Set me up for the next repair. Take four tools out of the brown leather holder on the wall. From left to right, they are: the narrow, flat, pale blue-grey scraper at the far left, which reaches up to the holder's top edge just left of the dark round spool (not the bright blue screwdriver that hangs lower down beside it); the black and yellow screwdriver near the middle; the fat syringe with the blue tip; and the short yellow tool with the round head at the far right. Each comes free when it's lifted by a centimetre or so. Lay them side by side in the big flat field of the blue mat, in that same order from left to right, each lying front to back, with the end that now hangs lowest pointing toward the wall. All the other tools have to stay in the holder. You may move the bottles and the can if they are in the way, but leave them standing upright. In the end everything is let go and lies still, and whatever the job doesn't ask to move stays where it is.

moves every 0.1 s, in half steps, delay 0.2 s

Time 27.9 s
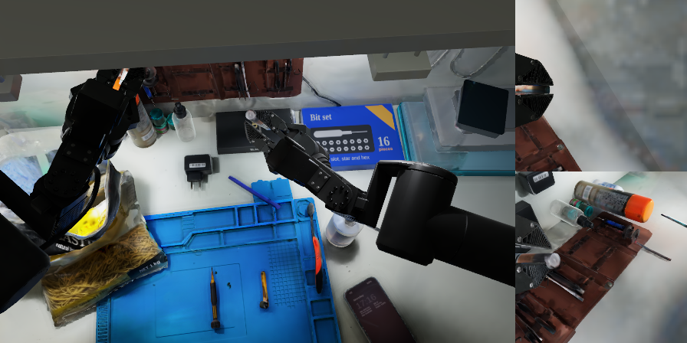C566 R499667345434534567542443571017e614624263 L456628347524527593572559464012e394599218

R504540422534446454490 L530582409488548563490
R502536422536448452490 L528588407486548561490
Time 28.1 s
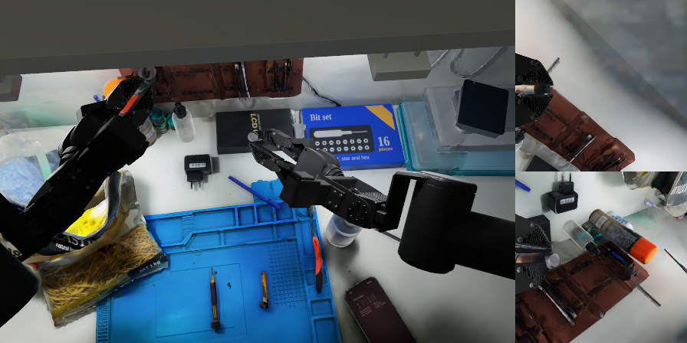C566 R500670339429537560523432570017e618620263 L458633340530535589556570454012e392594215

R499536417537450450490 L522588404488548559490
R497534417539452451490 L523588400488550559490
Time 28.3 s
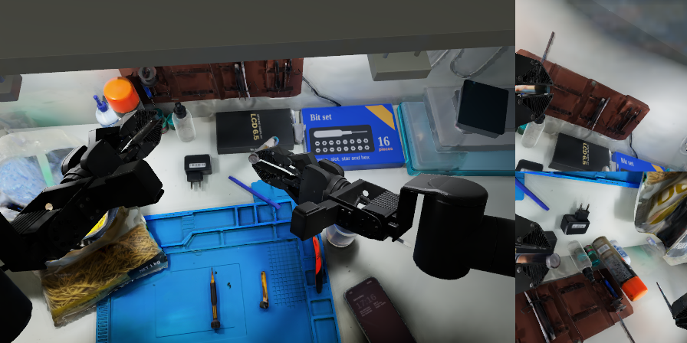C566 R500675329425544549490419558017e621615265 L461644329537549579522578442012e391587212

R493534410537454448490 L520592396489550557490
R490534404535456444490 L520590394489552555490
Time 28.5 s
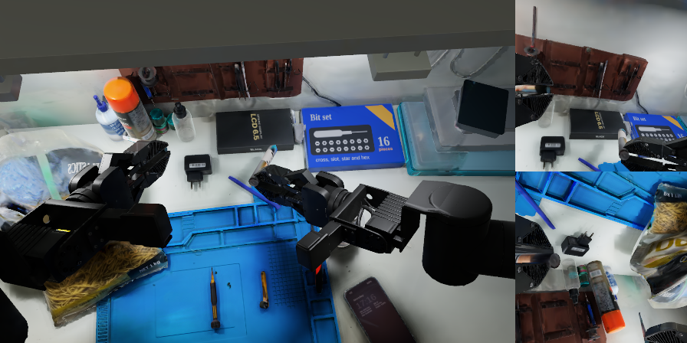C566 R500679321426552543465416542017e622611267 L463653319538560570493578438012e390584211

R482534393532458442490e472492527 L514594389487554553490
R477534380528460441490e451502534 L512590391487554551490
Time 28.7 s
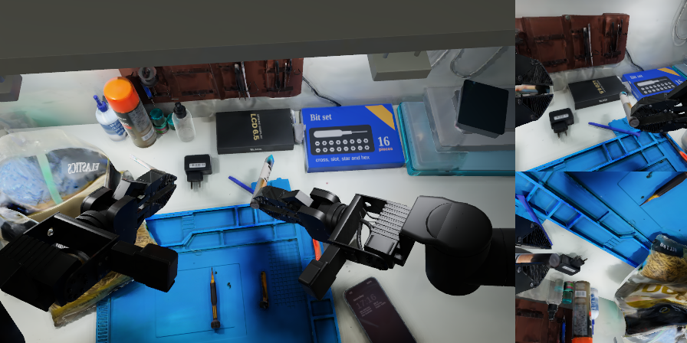C566 R500683311433563540442422524017e620609269 L465662308538570561465571440012e390583210

R474534370520464442490 L506588388488554549490
R471534363514468441490 L511586386488554543490
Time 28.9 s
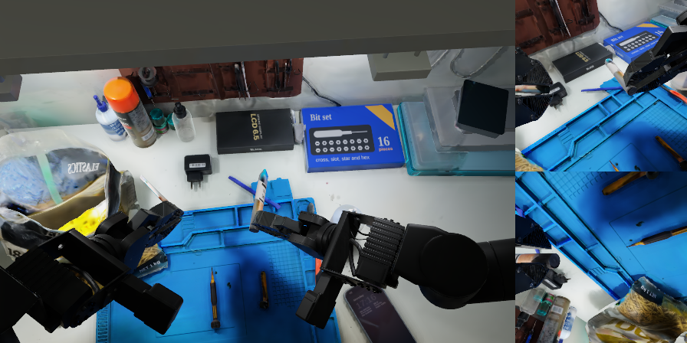C566 R499686303440571538427432512017e616609272 L466669300535577553445563445012e390583209

R472528375506474450490 L506584388487552539490
R471524383501480460490 L506582390485550536490
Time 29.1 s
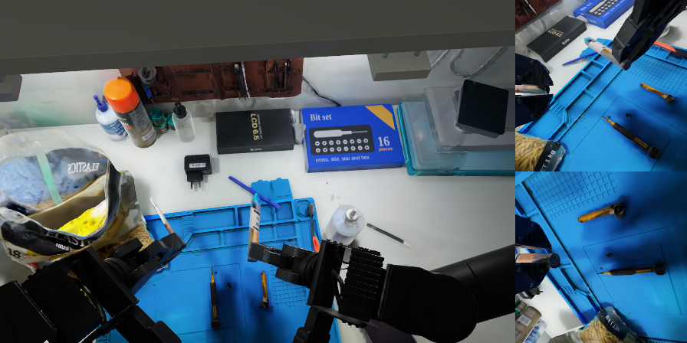C566 R497690290454581537413451500017e607610277 L466677289531585543425550456012e390584209

R478524419500486472490 L501570411488542529490
R480524439496488483490 L503558428489534521490
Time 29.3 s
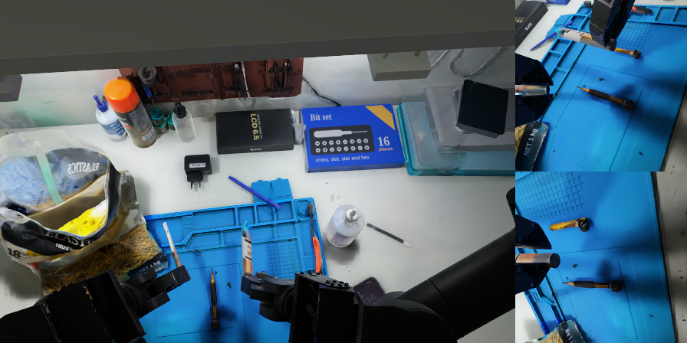C566 R494693276466588534406467493017e594612281 L467687276525591532410534472012e391589209

R494532467497494490490 L498546449492524515490
R495538477499496494490e486530484 L501538464495516509490
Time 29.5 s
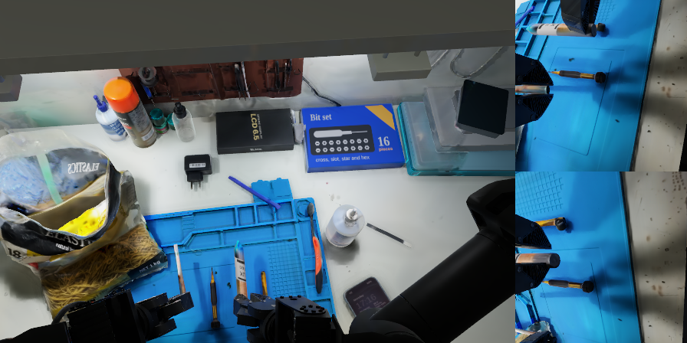C566 R493695272470590532405471490017e589613281 L467692270522594528406528480012e391592209

R498538488e496532481 L499540478497510508490
R497532494 L500544482496506503490e511540491
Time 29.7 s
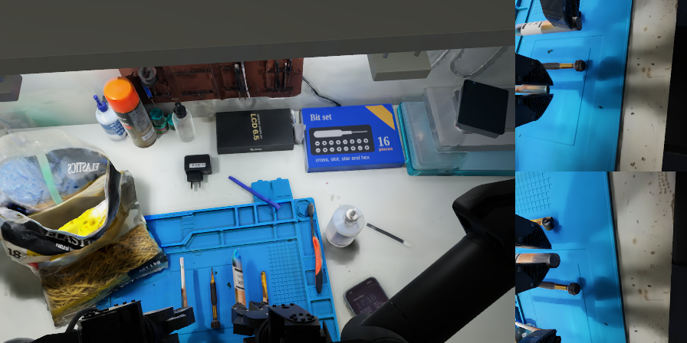C566 R493700270472591531404474489017e587617280 L467696267520595525404524486012e392596209

R496516498 L500540488e509536489
R498504498 L497534496
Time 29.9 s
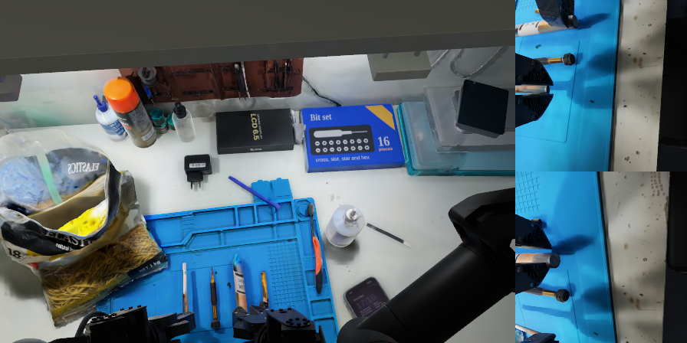C566 R493703269472591531404474489017e587618279 L467701265520595523403523488012e393599208

R497500496500500500514 L498518498
R496498498500500500511 L500506498
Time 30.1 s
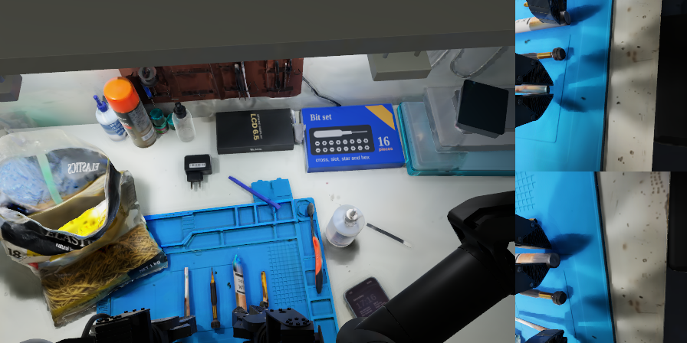C566 R493703269472591531404474489017e587619279 L467703265519595523403523488012e394601208

R498498498500500500509e507510491 L501502496500502500514
Re509512489 L501502496500502500513
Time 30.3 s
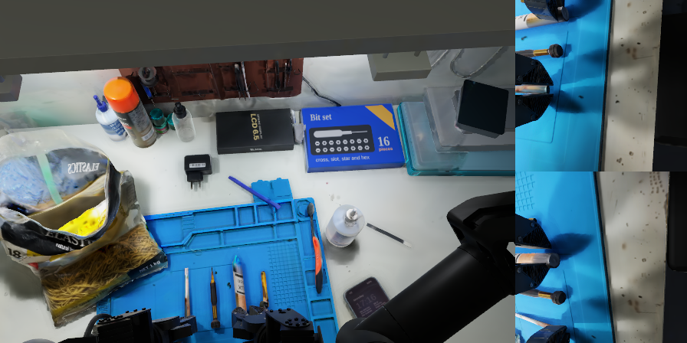C566 R493703269472591531404474489025e587619278 L467703265519595523403523487012e394602208

L499502496500500500510
L499502496
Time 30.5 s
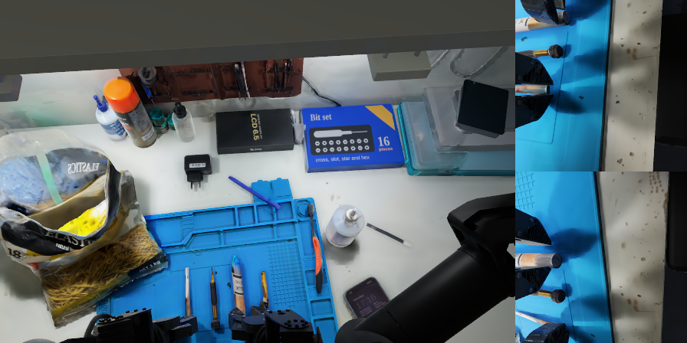C566 R493703269472591531404474489027e588620278 L467704265520595523403523488020e394602208

L499502496
hold
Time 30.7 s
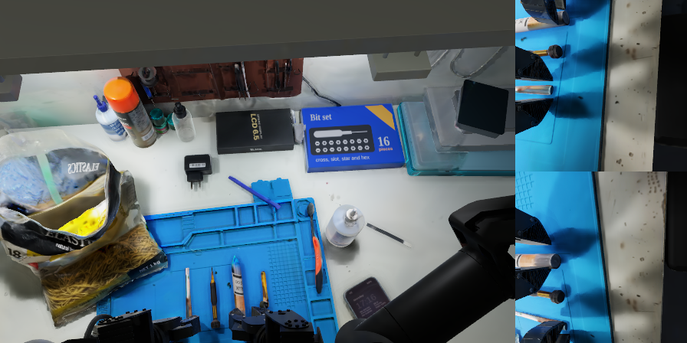C566 R493703269472591531404474489027e588620278 L467704265520595523403523488023e394602208

hold
hold
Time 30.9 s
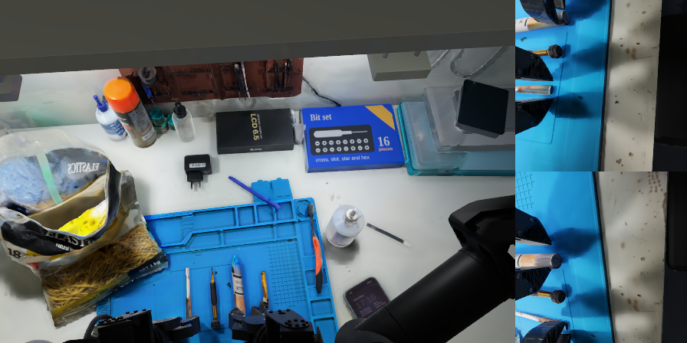C566 R493703269472591531404474489027e588620277 L467704265520595523403523488023e394602208

hold
hold
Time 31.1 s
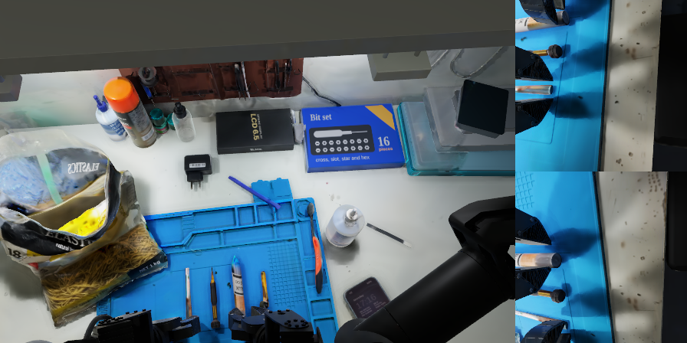C566 R493703269472591531404474489027e588620277 L467704265520595523403523488023e394602208

R500488500 L498488498
R500476500 L498476498
R503456504499502504500 L495456509
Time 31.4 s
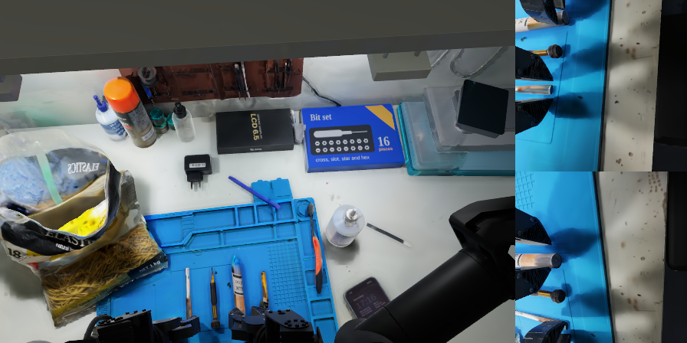C566 R493702269473591531404475489027e588620278 L467703264519595523403523488023e393601208

R509446509 L489442521
R535438529499508510500 L458436545501494496500
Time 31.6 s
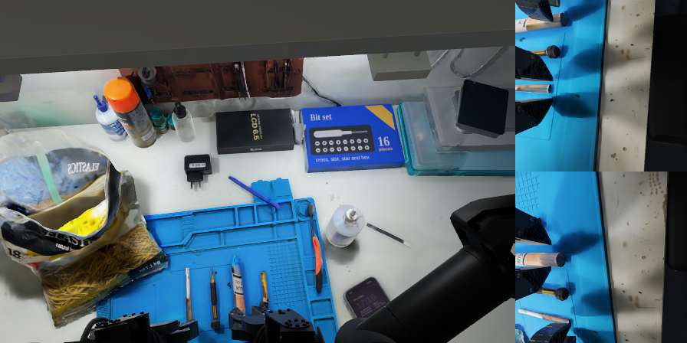C566 R494697269472591531404474490027e590618278 L466699263520596521403523487023e392596208

R557432546498512516500 L434436560499492494500
R579430559495518520500 L405430566503484490500
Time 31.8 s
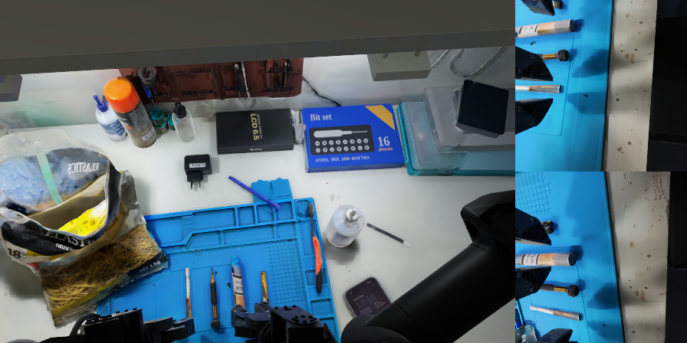C566 R498691272469590531405469493027e598614278 L462693266522596519404525485023e391588209

R583424561495520522500 L400422558504478484500
R577432556495520520500 L402430542504476486500
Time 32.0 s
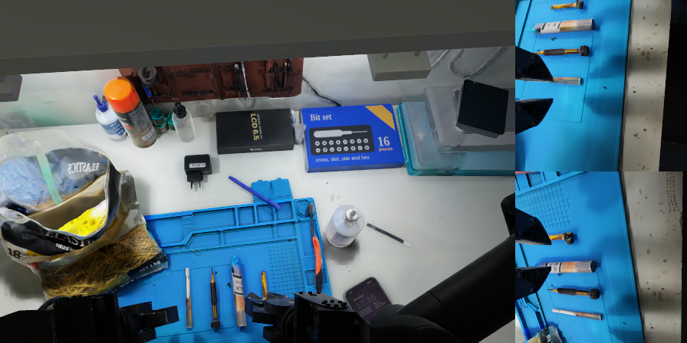C566 R503686276465588531407464497027e607610277 L456687270526594520407530481023e390579209

R564442549496516518500e602454441 L420436530504478484500
R544460534498512512500e568470454 L446458515503484490500
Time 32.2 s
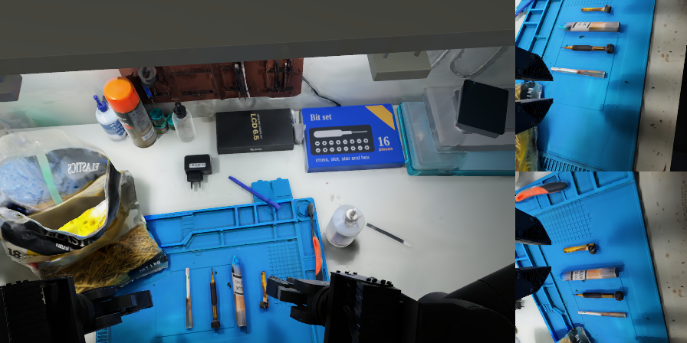C566 R511679282461586532410457505027e620605272 L446680275530593524411536473023e391566208

R527474524499508508500 L462472513502490496500
R509488505 L489486509502496496500
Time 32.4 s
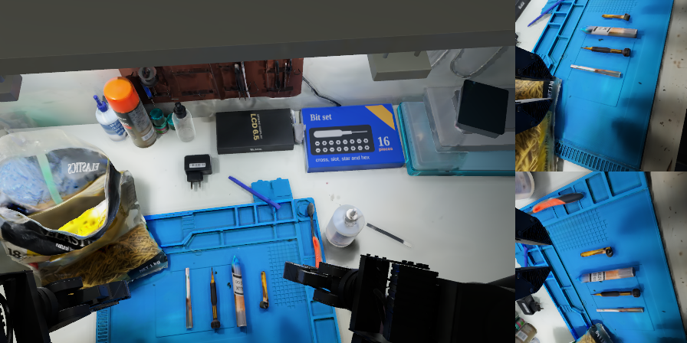C566 R517675286459585533412453509027e627601268 L440676276532591526414539468023e393558207

R503492504 L495492509
R498496498 L501496506e501492504
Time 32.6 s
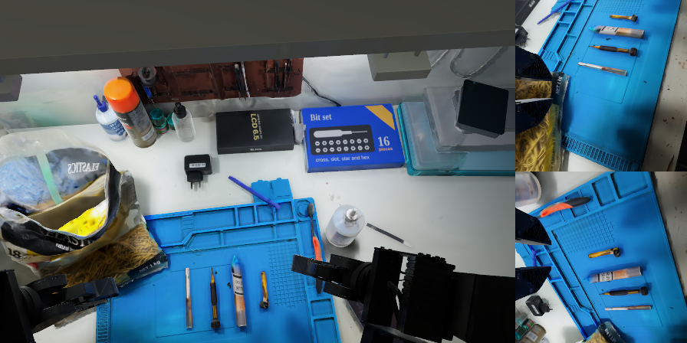C566 R518673287458584533413452511027e630600266 L438674276533591526415541466023e393556206

L501494508
L503496506
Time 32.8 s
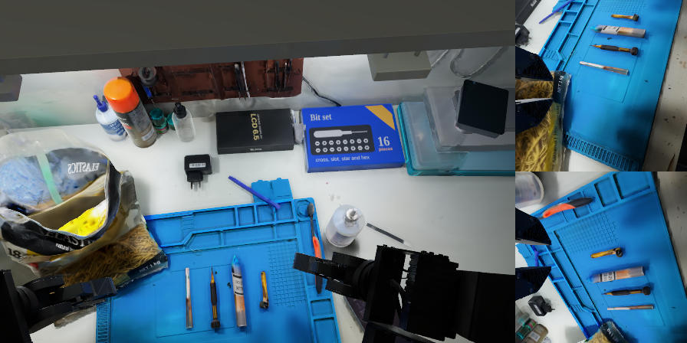C566 R518673287458584533413452511027e630599265 L438674276533591527415541466023e394556206

L505496507
L503496506
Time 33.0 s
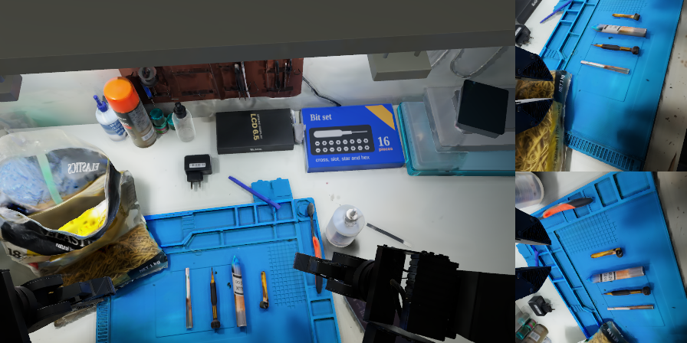C566 R518673287458584533413452511027e630599265 L438674276532591527415540466023e394555207

L501496504
hold
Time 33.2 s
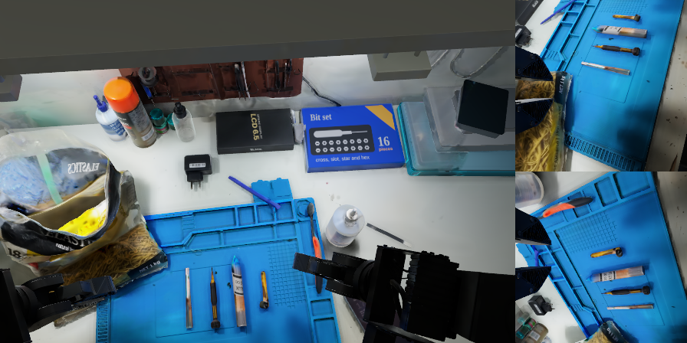C566 R518673287457584533413452511027e630599265 L438674277533590527415541466023e394555207

hold
hold
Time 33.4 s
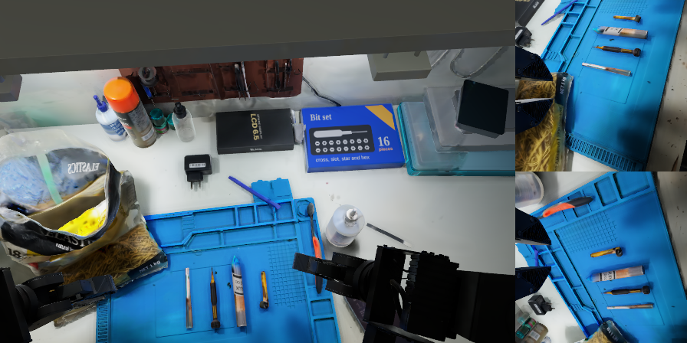C566 R518673287457584533413452511027e630599265 L438674277533590527415541467023e394555207

hold
hold
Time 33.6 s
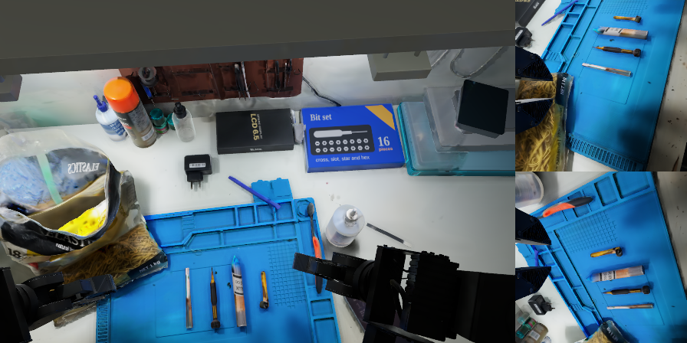C566 R518673287457584533413452511027e630599265 L438674277533590528415541467023e394555207

hold
hold
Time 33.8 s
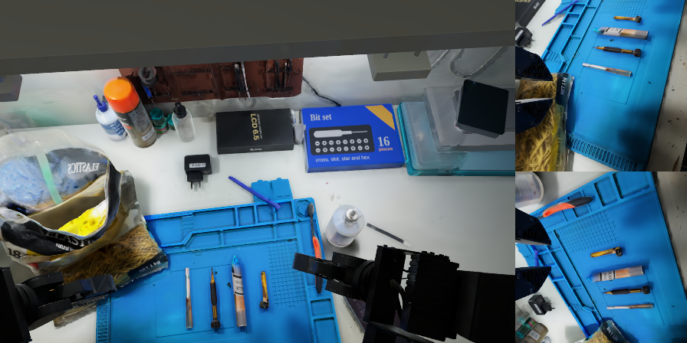C566 R518673287457584533413452511027e630599265 L438674277533590528415541467023e394555207

hold
hold
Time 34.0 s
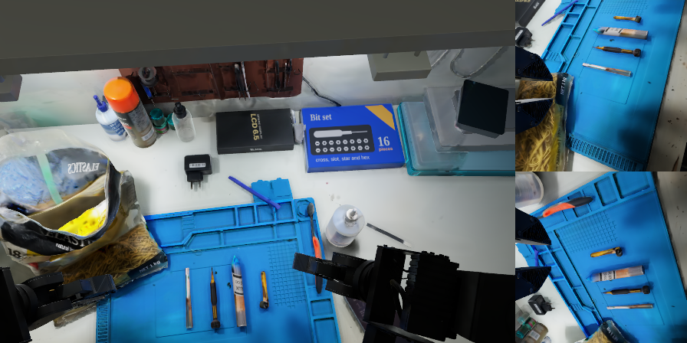C566 R518673287457584533413452511027e630599265 L438674277533590527415541467023e394555207

hold
hold
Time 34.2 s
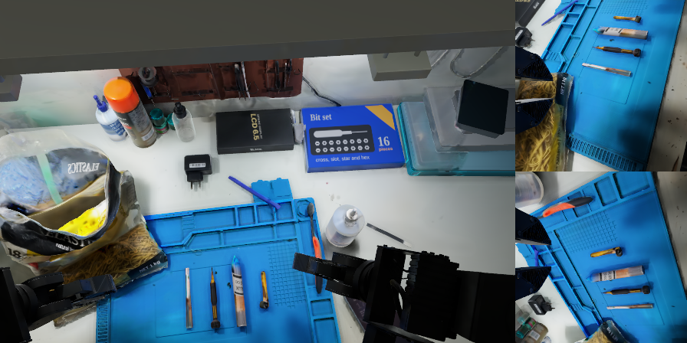C566 R518673287457584533413452511027e630599265 L438674277533590527415541467023e394555207

hold
hold
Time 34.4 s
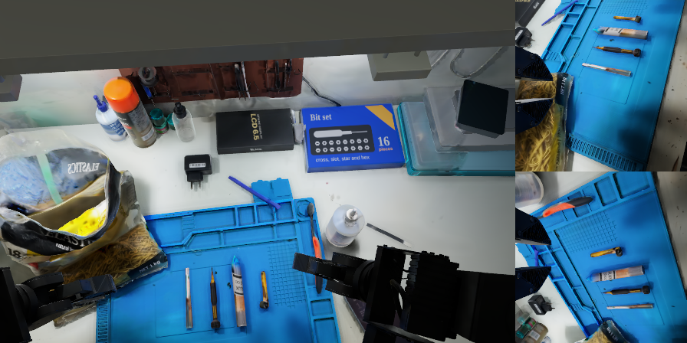C566 R518673287457584533413452511027e630599265 L438674277533590527415541467023e394555207

hold
hold
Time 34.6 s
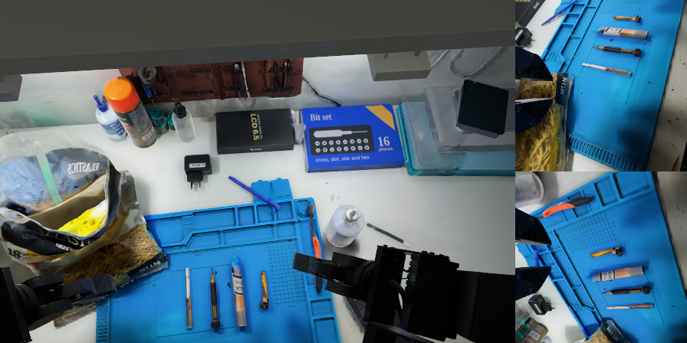C566 R518673287457584533413452511027e630599265 L438674277533590527415541467023e394555207

done
